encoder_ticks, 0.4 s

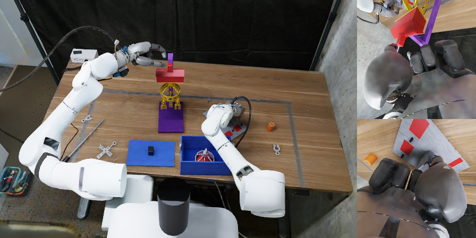R joints -34 -12 -39 -89 -87 -65 55, 600 -176 48, 21 16 -97, -67 74 -2, 37, tips 9 -137 239, 13 -188 243, 17 -136 140, 37 -141 133, 51 -143 120. L joints 27 60 13 -123 -15 27 -30, 575 123 419, 8 -76 -65, 99 10 0, 36, tips -38 141 238, -37 186 239, -8 145 143, 13 145 141, 30 153 122. Camera -339 -14 1292, 59 5 -81, 9 -100 1
1662,1913,1607,1040,1063,1314,2672,37,9,-137,239,13,-188,243,17,-136,140,37,-141,133,51,-143,120,2361,2729,2199,648,1874,2359,1709,36,-38,141,238,-37,186,239,-8,145,143,13,145,141,30,153,122

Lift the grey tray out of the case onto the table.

1653,1927,1623,1050,1061,1328,2657,0,9,-137,239,13,-188,243,17,-136,140,37,-141,133,51,-143,120,2361,2729,2199,649,1875,2359,1709,34,-38,141,238,-37,186,239,-8,145,143,13,145,141,30,153,122
